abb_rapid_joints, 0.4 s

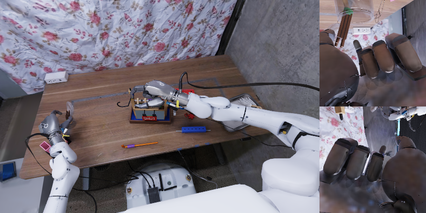R joints -9 -67 -72 -121 -2 17 -18, 454 68 335, 1 86 -51, -83 -27 -48, 28, tips -46 -136 236, -45 -174 240, -20 -140 138, -1 -141 133, 16 -150 128. L joints 72 36 -1 -106 37 31 16, 578 469 124, 60 1 -80, 44 83 34, 41, tips -88 137 214, -87 191 219, -43 153 124, -25 150 119, -9 162 112. Camera 41 38 878, 56 -10 -83, -18 -98 0
T_ROB_R: MoveAbsJ [-8.6,-66.6,-71.6,-121.4,-2.4,17.1,-17.6], vmax, fine, tool0;
T_ROB_R: g_MoveTo 27.7;
T_ROB_R: Set_thumb [-45.7,-136.3,236.3];
T_ROB_R: Set_index [-44.6,-173.8,239.7];
T_ROB_R: Set_middle [-19.6,-139.8,138.1];
T_ROB_R: Set_ring [-0.9,-141.5,132.6];
T_ROB_R: Set_little [15.9,-149.6,128.3];
T_ROB_L: MoveAbsJ [71.9,35.5,-1.1,-105.9,37.1,30.5,16.3], vmax, fine, tool0;
T_ROB_L: g_MoveTo 41.0;
T_ROB_L: Set_thumb [-87.7,136.7,213.6];
T_ROB_L: Set_index [-87.4,191.2,218.5];
T_ROB_L: Set_middle [-43.0,152.8,124.5];
T_ROB_L: Set_ring [-25.1,150.2,118.7];
T_ROB_L: Set_little [-8.7,161.9,111.6];

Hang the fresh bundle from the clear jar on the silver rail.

T_ROB_R: g_MoveTo 30.5;
T_ROB_R: Set_thumb [-45.3,-137.2,236.0];
T_ROB_R: Set_index [-44.5,-173.7,239.7];
T_ROB_R: Set_middle [-19.6,-139.9,138.0];
T_ROB_R: Set_ring [-0.8,-141.4,132.8];
T_ROB_L: MoveAbsJ [70.1,34.8,0.1,-103.1,36.9,29.7,17.3], vmax, fine, tool0;
T_ROB_L: g_MoveTo 42.9;
T_ROB_L: Set_thumb [-87.7,136.9,213.6];
T_ROB_L: Set_index [-87.2,190.6,218.5];
